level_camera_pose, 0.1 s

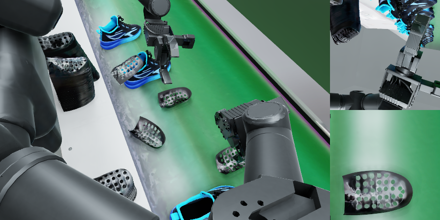R 202 649 345, 8 95 29, 38 24 -90, 108. L 27 515 508, 23 -3 -97, 16 -98 7, 108. Camera 793, 0 81 59, 100 0 0
R551662336508595529538524410108 L507629377523497403516402507108

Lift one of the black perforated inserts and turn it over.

R553667335511597521541515410108
